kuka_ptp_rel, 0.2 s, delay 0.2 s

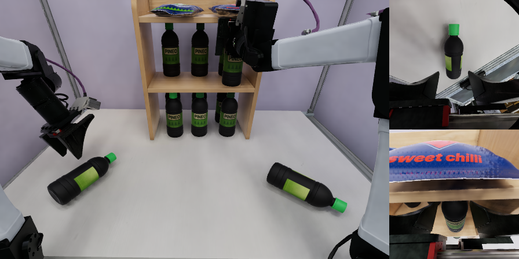R joints 25 107 88 22 24 0, 550 -122 347, 100 2 8, 2 -100 -3, 87. L joints 15 102 82 -73 20 42, 285 348 113, 5 -34 -94, -45 -85 28, 79. Camera -137 7 459, 84 0 -54, 0 -100 1

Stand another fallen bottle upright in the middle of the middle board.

R: PTP_REL {A1 1.66, A2 -5.50, A3 -8.64, A4 -0.74, A5 2.70, A6 0.01}
R: GRIP(87.0)
L: PTP_REL {A1 -0.11, A2 0.04, A3 0.09, A4 -0.09, A5 -0.06, A6 0.07}
L: GRIP(79.4)
